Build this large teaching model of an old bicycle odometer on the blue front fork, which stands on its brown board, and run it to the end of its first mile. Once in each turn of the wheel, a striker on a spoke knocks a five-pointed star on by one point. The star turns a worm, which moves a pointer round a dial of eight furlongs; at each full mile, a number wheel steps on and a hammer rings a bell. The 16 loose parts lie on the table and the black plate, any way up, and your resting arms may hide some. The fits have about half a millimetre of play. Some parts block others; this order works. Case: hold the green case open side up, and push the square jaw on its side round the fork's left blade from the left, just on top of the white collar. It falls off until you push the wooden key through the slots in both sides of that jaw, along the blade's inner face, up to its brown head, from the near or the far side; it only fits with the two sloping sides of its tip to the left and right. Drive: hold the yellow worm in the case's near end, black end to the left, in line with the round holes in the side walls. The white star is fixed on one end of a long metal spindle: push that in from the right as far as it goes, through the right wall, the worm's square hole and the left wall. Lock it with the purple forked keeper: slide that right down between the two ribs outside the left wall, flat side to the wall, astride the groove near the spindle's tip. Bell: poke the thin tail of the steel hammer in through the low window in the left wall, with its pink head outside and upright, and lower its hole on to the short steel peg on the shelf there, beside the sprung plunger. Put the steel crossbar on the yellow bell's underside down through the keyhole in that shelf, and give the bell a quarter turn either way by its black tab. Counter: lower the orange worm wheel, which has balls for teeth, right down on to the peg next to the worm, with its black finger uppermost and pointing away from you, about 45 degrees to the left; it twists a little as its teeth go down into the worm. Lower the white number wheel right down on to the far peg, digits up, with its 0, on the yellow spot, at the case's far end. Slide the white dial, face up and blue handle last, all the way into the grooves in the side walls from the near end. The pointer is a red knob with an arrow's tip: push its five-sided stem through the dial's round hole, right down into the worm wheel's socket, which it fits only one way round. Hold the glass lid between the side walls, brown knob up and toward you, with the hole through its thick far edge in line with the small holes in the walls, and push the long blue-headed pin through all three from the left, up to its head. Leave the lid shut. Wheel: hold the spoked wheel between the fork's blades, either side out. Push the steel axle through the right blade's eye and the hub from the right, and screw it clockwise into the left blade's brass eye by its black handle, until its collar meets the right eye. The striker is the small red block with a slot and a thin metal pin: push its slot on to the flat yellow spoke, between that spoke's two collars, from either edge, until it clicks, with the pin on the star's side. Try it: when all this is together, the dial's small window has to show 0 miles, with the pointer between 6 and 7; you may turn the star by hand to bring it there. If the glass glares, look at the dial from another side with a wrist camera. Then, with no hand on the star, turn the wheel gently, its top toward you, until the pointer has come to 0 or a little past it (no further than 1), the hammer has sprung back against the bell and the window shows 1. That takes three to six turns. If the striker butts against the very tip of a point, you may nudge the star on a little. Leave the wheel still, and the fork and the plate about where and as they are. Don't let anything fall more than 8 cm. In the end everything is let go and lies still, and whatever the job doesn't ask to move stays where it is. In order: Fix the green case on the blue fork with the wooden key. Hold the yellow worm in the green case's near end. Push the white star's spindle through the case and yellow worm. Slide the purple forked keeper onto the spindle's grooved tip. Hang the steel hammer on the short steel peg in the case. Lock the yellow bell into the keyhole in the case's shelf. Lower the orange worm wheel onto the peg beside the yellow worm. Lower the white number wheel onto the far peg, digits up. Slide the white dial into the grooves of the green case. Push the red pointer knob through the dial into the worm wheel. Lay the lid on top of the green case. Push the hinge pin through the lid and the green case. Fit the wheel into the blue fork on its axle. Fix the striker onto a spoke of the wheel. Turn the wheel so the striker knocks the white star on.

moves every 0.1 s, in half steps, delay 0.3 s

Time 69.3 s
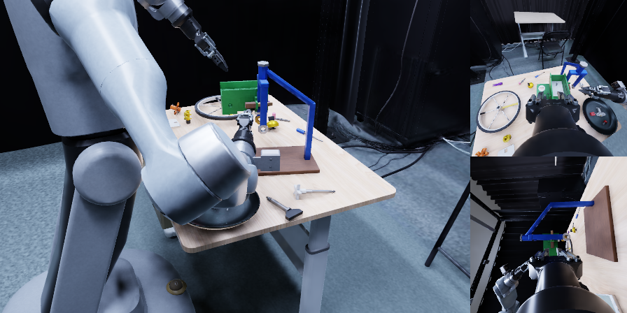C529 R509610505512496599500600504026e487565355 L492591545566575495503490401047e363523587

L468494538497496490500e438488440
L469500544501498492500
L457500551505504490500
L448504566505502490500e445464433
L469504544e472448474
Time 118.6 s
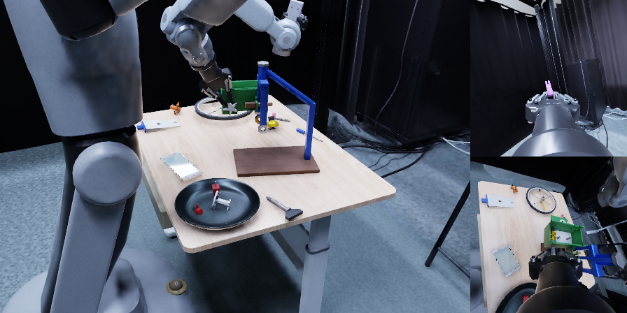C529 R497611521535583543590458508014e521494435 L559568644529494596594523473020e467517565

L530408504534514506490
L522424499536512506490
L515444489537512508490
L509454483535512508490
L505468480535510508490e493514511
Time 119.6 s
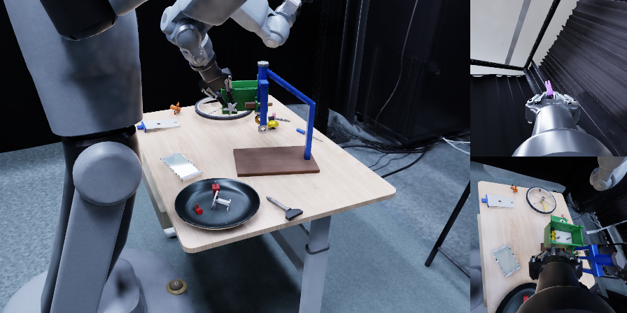C529 R497611521535583543590458508014e521494435 L571532640554444563582552476020e467517565

L492496466537508510490e487520517
L494498464537508510490e483518521
L484498473535506508490
L488500467535506510490
L480498475532504506490
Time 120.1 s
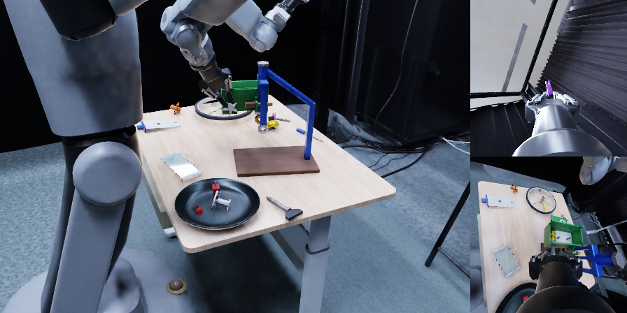C529 R497611521535583543590458508014e521494435 L570529631564432536575565489020e466520567

L480498475532504506490
L482498473532504506490
L484498469535506508490
L484502471535506508490
L484500471535506508490
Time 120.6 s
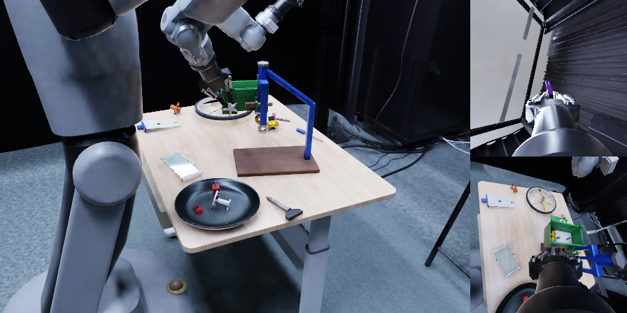C529 R497611521535583543590458508014e521494435 L567530620572431508569572507020e455525577

L486500469535506508490
L486496467535506508490
L486494467536506506490
L486496467537506508490
L486498467535506508490
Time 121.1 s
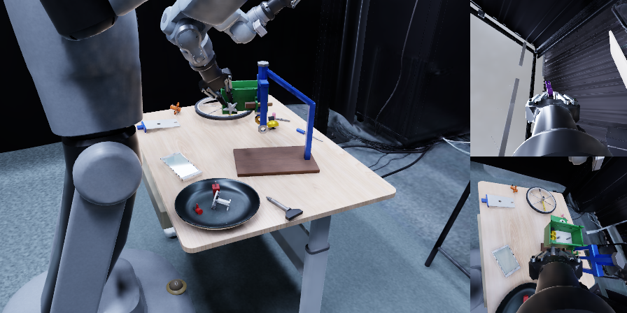C529 R497611521535583543590458508014e521494435 L564532610577440481563573526019e447525583

L486498465535508508490
L485506461535508508490e475474512
L486502465535508508490e471470514
L484500465534508506490
L484502463534508506490
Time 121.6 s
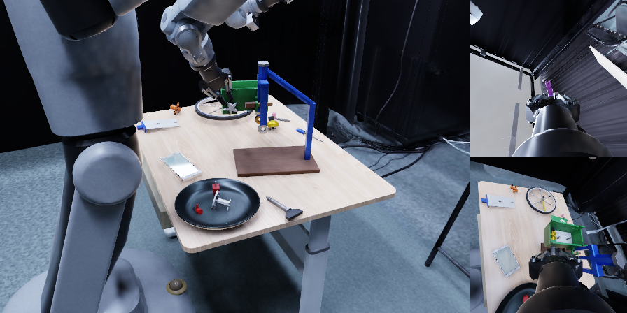C529 R497611521535583543590458508014e521494435 L560534599579457457560565546019e441518586

L479512461534510506490
L477514461534510506490e472466508
L473516460534510506490e466468508
L471508462534510502490
L469518458534514502490
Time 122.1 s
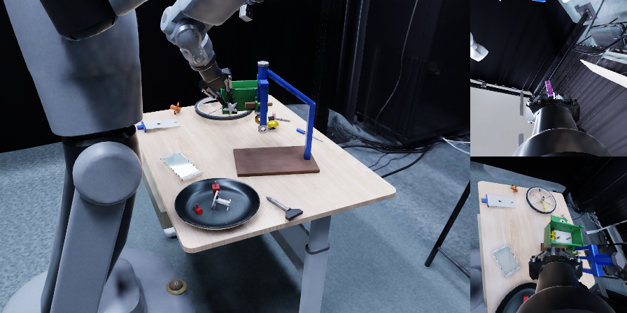C529 R497611521535583543590458508014e521494435 L556537589577480439561552560019e436508587

L465526458534514502490
L459532457532516502490e474474504
L457534457532518500490e470480504
L474518476516510497490
L472516476514510497490
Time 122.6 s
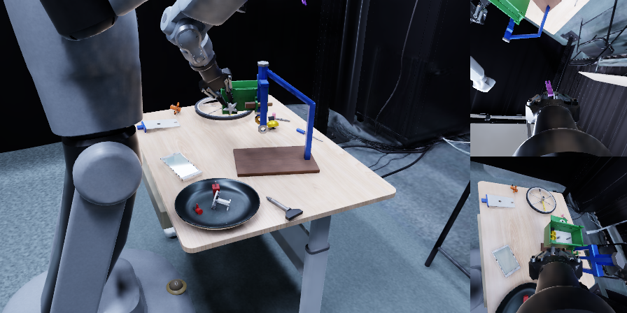C529 R497611521535583543590458508014e521494435 L547543579569505428568532566019e431499588

L458534471520516497490
L460532475518514497490
L458536473518514497490e478498505
L454538471520516495490e474498508
L460530471516516495490
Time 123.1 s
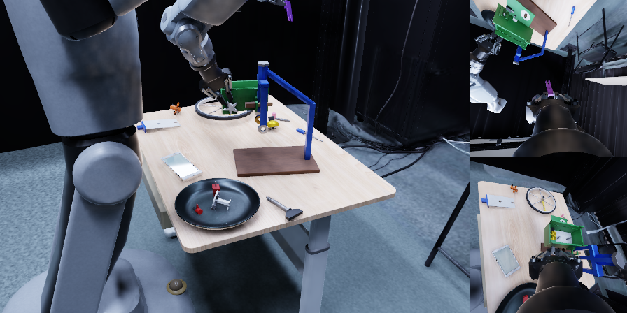C529 R497611521535583543590458508014e521494435 L538552571559519422576518562019e426495588

L460530471518516495490
L454538469520518495490
L458534471516516497490
L458536471518514497490e470500508
L454538469520516495490e462502508
